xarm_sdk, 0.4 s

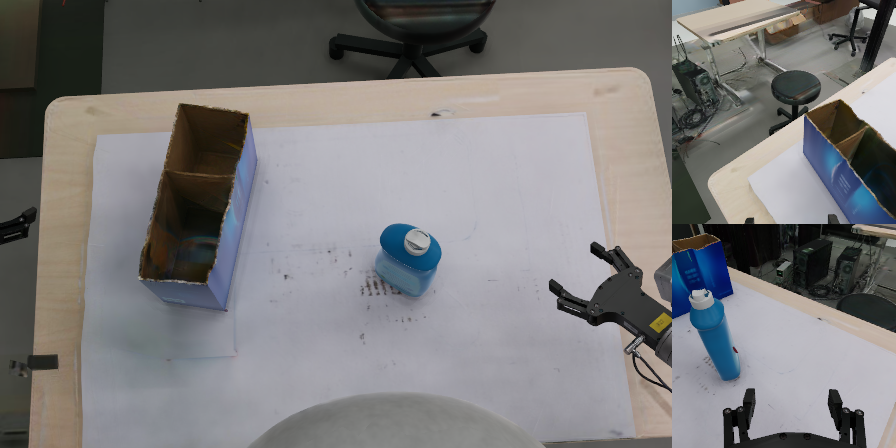R 357 -310 178, 73 56 -40, 60 -80 -3, 69. L 463 392 269, 64 -49 -60, -62 -79 -1, 69. Camera 110 16 1169, 32 -2 -95, -6 -100 0
right.set_servo_cartesian([357.3, -310.3, 177.5, -176.2, -66.7, 33.4])
right.set_gripper_position(850)
left.set_servo_cartesian([462.7, 392.5, 268.8, -179.1, -53.4, -38.7])
left.set_gripper_position(850)

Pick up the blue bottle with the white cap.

right.set_servo_cartesian([358.2, -218.7, 136.0, -175.4, -74.1, 43.3])
left.set_servo_cartesian([461.7, 368.5, 280.3, -179.4, -51.6, -48.7])
